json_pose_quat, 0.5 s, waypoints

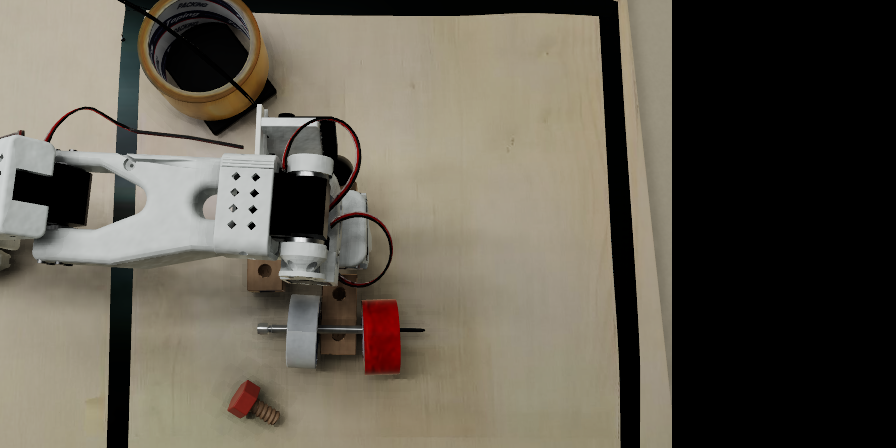R 280 -17 37, 4 -1 -100, -100 2 -5, 26. Camera 286 -73 549, -1 14 -99, 100 1 -1
{"arm": {"position": [0.280, -0.017, 0.037], "rotation": [0.014, -0.702, 0.712, -0.018], "gripper": 0.026}}

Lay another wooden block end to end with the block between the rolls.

{"arm": {"position": [0.282, -0.020, 0.023], "rotation": [0.008, -0.709, 0.705, -0.012], "gripper": 0.000}}
